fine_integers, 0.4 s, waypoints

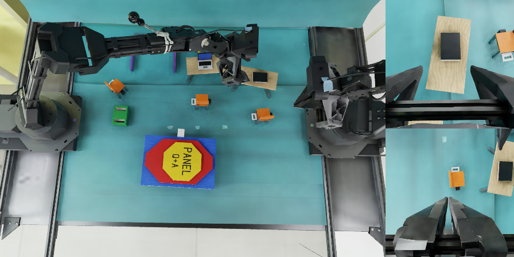R 12 -269 221, 1 48 -88, 100 -1 0, 0. L 157 -164 119, -5 -71 -71, -100 6 1, 63. Camera -205 1 869, 22 0 -97, 2 -100 0
1204,-26922,22138,-19504,-19395,-4971,0,15749,-16374,11903,17052,-17955,6958,6314

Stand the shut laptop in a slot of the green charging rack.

1204,-26922,22138,-19504,-19395,-4971,0,15276,-18460,9657,17179,-17869,6812,6220
